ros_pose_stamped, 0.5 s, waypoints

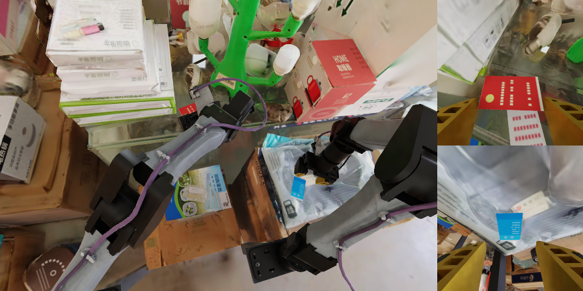R 195 -442 -47, -18 10 -98, -53 -85 1, 60. L 453 -102 38, 74 28 -61, 32 -95 -3, 79. Camera 95 -22 615, 37 -20 -91, -23 -97 12
right_pose: {position: {x: 0.1951, y: -0.4416, z: -0.0471}, orientation: {x: -0.955, y: 0.277, z: 0.099, w: 0.026}}
right_gripper: {position: 0.0597}
left_pose: {position: {x: 0.4533, y: -0.1023, z: 0.0384}, orientation: {x: -0.887, y: -0.140, z: -0.431, w: 0.088}}
left_gripper: {position: 0.0789}

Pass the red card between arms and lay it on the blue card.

right_pose: {position: {x: 0.1951, y: -0.4417, z: -0.0471}, orientation: {x: -0.955, y: 0.277, z: 0.099, w: 0.025}}
right_gripper: {position: 0.0599}
left_pose: {position: {x: 0.4431, y: -0.1057, z: 0.0594}, orientation: {x: -0.884, y: -0.146, z: -0.436, w: 0.083}}
left_gripper: {position: 0.0757}
